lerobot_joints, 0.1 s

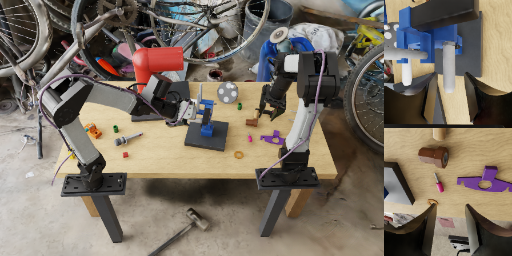R joints -2 94 57 -47 -10 15, 264 -302 501, 11 17 -98, -27 -94 -19, 43. L joints -50 84 39 7 25 55, 213 5 548, 14 -82 -56, -85 19 -49, 41. Camera -578 26 1402, 66 -3 -75, -4 -100 0
{"right_j1.pos": -2.3, "right_j2.pos": 94.4, "right_j3.pos": 57.1, "right_j4.pos": -46.7, "right_j5.pos": -9.8, "right_j6.pos": 14.7, "right_grip.pos": 50, "left_j1.pos": -50.3, "left_j2.pos": 84.4, "left_j3.pos": 38.9, "left_j4.pos": 7.4, "left_j5.pos": 24.6, "left_j6.pos": 54.6, "left_grip.pos": 47}

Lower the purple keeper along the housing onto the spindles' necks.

{"right_j1.pos": -7.5, "right_j2.pos": 108.6, "right_j3.pos": 70.1, "right_j4.pos": -61.6, "right_j5.pos": -0.9, "right_j6.pos": 7.8, "right_grip.pos": 50, "left_j1.pos": -50.3, "left_j2.pos": 84.4, "left_j3.pos": 39.0, "left_j4.pos": 7.4, "left_j5.pos": 24.6, "left_j6.pos": 54.7, "left_grip.pos": 47}
